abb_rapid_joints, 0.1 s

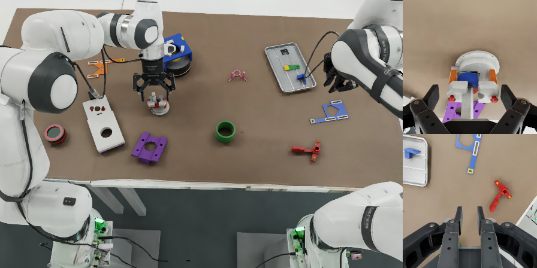R joints 21 -33 -16 -139 -9 108 77, 385 -385 247, 1 -1 -100, -91 -41 0, 24. L joints -6 23 -21 -108 -6 102 -26, 439 177 46, -51 -3 -86, 8 -100 -2, 88. Camera -181 9 1031, 44 0 -90, 3 -100 2
T_ROB_R: MoveAbsJ [21.0,-33.4,-15.8,-139.4,-9.3,107.6,77.4], vmax, fine, tool0;
T_ROB_R: g_MoveTo 23.7;
T_ROB_L: MoveAbsJ [-5.9,22.5,-21.3,-108.5,-5.5,102.4,-26.2], vmax, fine, tool0;
T_ROB_L: g_MoveTo 87.5;

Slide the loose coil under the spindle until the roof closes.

T_ROB_R: g_MoveTo 24.0;
T_ROB_L: MoveAbsJ [-5.8,22.3,-21.5,-108.9,-6.1,103.6,-25.7], vmax, fine, tool0;
T_ROB_L: g_MoveTo 87.0;
